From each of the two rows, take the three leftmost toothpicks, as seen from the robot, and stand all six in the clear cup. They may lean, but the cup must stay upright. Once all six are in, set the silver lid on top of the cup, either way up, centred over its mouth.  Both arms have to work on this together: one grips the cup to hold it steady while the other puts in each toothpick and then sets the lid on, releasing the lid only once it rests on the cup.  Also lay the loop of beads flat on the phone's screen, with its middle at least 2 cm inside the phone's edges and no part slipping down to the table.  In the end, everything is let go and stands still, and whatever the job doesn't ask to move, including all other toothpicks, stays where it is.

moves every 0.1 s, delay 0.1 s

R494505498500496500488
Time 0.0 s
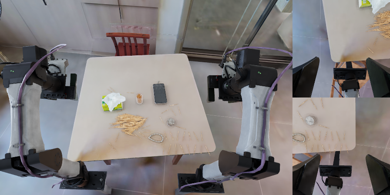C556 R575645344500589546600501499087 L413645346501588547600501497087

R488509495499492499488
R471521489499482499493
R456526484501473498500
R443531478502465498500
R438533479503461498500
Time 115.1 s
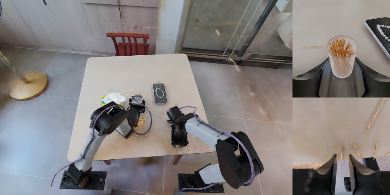C556 R540717317502600508599498490022 L489713392517499599599502483041

R497513506
R498513506
R497512506
R497511506
R497509505
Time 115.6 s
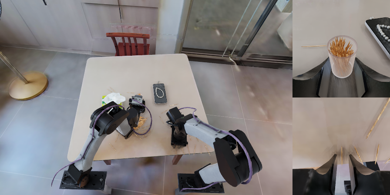C556 R540719318502600508599499490022 L489713392517499599599502483041

R498508505
R498507505
R498507505
R498507504500499501478
R498506503500498501478
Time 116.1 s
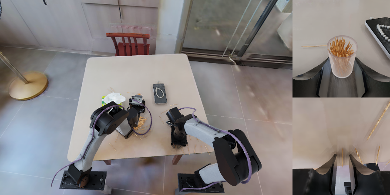C556 R540720318502600509600499490010 L489713392517499599599502483041

R498506502500499501490
R496506503
R496506503
R495506503
R495506503
R495506502
R495497503
R495489503
R492465508502497504500
R488442515505495506500
R477430532513486512500
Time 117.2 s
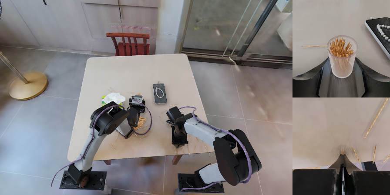C556 R540716319503600509600498491001 L489713392517499599599501483041

R471432541519479516500
R467452545521473518500
R464465549524469519500
R460471558528467522500
R453469568532466524500
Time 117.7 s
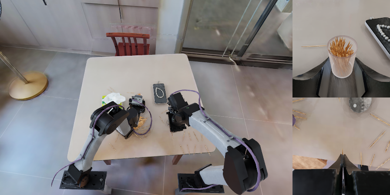C556 R531699334482594528598514518001 L489713392517499599599501483041

R449468574535465526500
R447467576536464526500
R446463578538464528500
R445457578540464529500
R442453578541464529500
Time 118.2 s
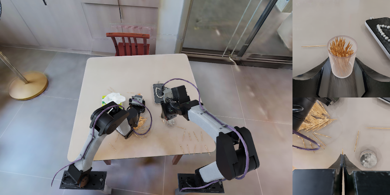C556 R518698356447574540578526556001 L489713392517499599599501483041

R440451577542463529500
R436452573541465528500
R435455567539467526500
R439460553533474521500
R444464541527480517500
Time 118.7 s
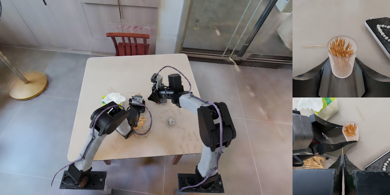C556 R500694383416541536547518587001 L489713392517499599599501483041

R455468525521485513500
R464472517517488510500
R478476511513492508500
R486479509510494506500
R489481506509495505500
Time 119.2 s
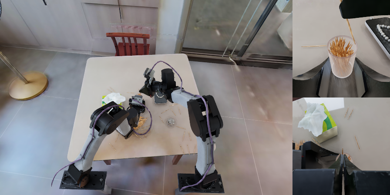C556 R488690391409528531534508594001 L489713392517499599599501483041

R490482506508495505500
R490483505508495505500
R490483505508495505500
R492485505507496504500
R494489502505497503500
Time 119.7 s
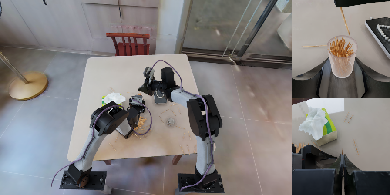C556 R487688392408525530532505595001 L489713392517499599599501483041

R497495501
hold
hold
hold
hold
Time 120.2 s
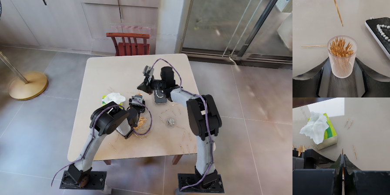C556 R486686393407521528529502596001 L489713392517499599599501483041

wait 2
R501507500
R501513500
R503524499
R506533498
R509539495
R512541494
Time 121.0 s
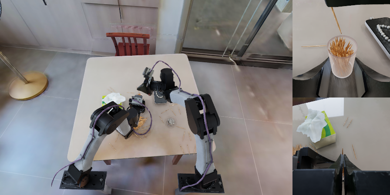C556 R486690393406521528529501596001 L489713392517499599599501483041

R511532495
R510523497
R509513498
R509510498
R509510498
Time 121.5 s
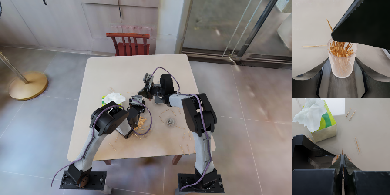C556 R486698392406521528528501596001 L489713392517499599599501483041

R509511497497501499500
R509512497497501499514
R510512497497502499511
R509510497497502499508
R505506498
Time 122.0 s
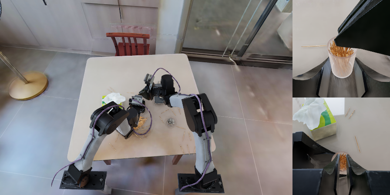C556 R488700392406521528529502596012 L489713392517499599599501483041

hold
hold
R506496498
R512493497
R531485490500500499500
